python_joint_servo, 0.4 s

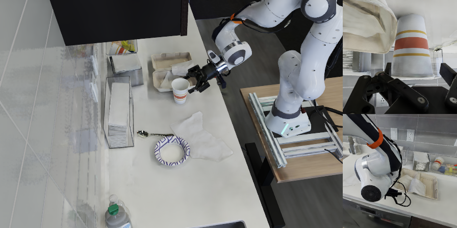R joints 6 -10 -39 -158 120 140 -156, 458 -162 273, 87 16 -46, -17 99 1, 88. Camera 651 839 1284, -8 -63 -77, -99 12 0
arm.servo_j([0.108, -0.169, -0.683, -2.761, 2.097, 2.436, -2.725])
arm.gripper.move(0.088)

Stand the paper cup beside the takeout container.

arm.servo_j([0.136, -0.042, -0.672, -2.704, 2.174, 2.370, -2.744])
